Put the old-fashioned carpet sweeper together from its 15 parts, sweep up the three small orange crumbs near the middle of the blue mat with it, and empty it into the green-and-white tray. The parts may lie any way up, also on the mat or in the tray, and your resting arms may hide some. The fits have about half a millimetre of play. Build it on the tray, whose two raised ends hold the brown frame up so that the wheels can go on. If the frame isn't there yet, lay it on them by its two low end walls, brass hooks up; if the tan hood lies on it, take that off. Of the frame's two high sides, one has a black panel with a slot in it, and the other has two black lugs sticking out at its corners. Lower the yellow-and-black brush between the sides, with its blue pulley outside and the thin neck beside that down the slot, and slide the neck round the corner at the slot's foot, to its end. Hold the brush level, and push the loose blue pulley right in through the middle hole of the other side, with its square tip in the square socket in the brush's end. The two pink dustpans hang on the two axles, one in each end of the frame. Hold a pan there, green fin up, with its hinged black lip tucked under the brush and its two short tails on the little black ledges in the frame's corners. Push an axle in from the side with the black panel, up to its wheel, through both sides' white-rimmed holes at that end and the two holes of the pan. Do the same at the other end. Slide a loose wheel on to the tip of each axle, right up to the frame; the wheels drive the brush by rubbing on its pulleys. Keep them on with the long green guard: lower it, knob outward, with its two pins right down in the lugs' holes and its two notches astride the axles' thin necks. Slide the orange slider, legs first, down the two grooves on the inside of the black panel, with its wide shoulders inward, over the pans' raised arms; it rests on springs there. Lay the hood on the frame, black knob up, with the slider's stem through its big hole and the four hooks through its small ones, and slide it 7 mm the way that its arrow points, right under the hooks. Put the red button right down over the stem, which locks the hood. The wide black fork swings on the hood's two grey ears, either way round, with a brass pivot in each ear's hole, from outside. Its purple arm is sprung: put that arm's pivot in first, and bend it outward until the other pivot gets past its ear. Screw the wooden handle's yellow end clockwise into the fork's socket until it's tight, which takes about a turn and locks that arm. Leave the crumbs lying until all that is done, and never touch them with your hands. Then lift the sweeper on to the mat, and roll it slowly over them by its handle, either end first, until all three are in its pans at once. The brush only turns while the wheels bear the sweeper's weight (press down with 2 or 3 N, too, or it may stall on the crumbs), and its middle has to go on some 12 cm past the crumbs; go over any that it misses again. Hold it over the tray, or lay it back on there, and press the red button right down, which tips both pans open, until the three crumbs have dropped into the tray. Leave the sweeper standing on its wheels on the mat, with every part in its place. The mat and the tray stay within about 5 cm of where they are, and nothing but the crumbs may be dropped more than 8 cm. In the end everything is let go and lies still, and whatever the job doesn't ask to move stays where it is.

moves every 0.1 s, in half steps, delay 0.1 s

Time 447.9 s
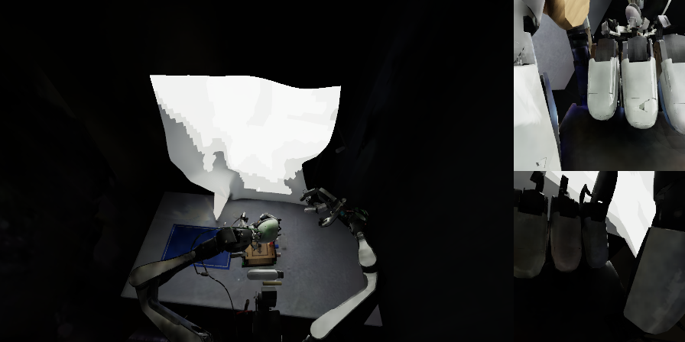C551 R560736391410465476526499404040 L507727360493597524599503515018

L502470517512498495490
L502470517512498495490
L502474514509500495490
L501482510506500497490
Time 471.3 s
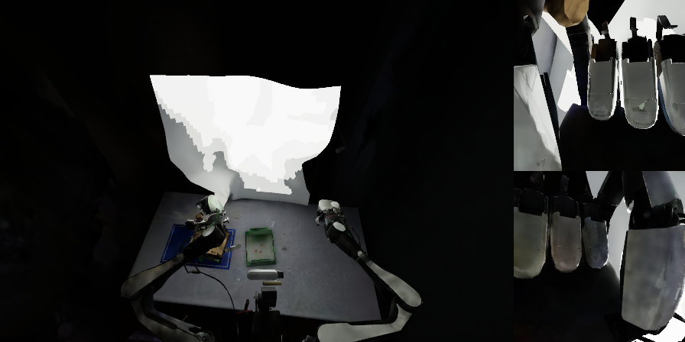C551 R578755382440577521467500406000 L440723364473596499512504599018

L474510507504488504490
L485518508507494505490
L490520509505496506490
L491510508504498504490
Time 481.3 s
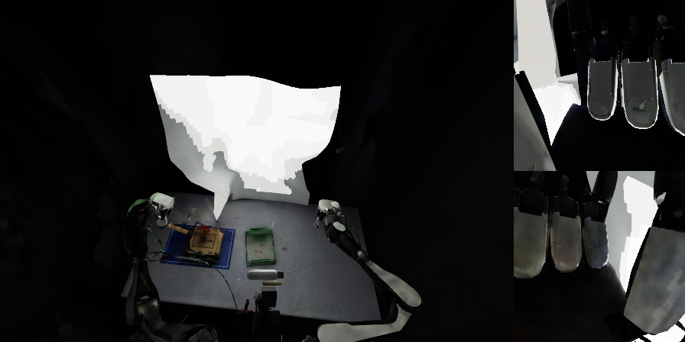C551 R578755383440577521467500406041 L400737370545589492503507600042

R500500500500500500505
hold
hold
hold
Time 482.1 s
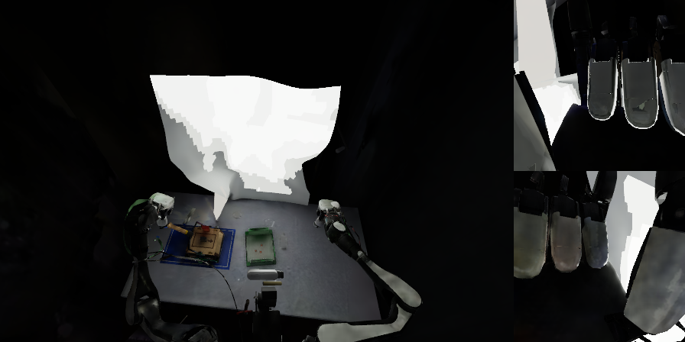C551 R578755383439577521467500406042 L400737370545589492503507600043

hold
hold
hold
hold
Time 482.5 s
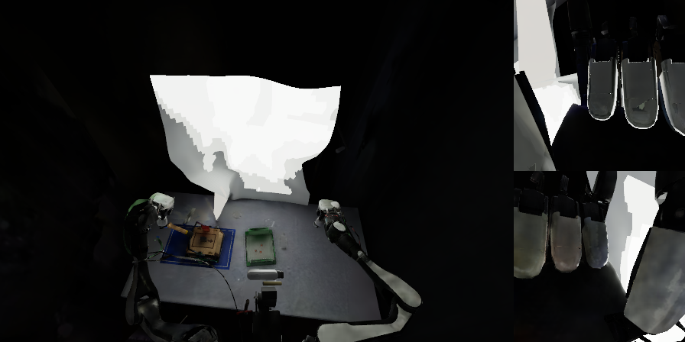C551 R578755383439577521467500406042 L400737370545589492503507600043

hold
hold
hold
hold
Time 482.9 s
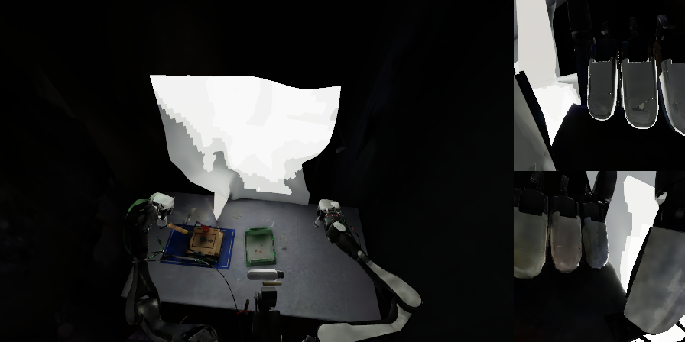C551 R578755383439577521467500406042 L400737370545589492503507600043

done
